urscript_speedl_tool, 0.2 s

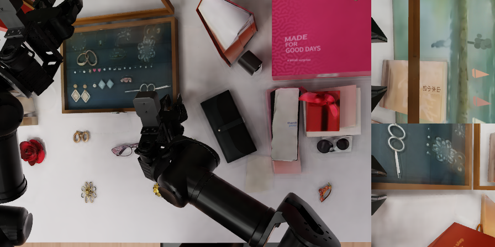R -267 837 46, -2 77 64, 100 0 3, 24. L -447 624 266, -1 55 83, 100 -1 2, 59. Camera 876, -27 96 -2, 96 27 0

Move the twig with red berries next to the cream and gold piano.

speedl(in_tool([0.038, 0.002, -0.040, 0.00, 0.00, 0.00]), a=5) # right
rq_move(195) # right
speedl(in_tool([-0.244, -0.064, -0.038, -0.05, -0.73, 0.04]), a=5) # left
rq_move(64) # left
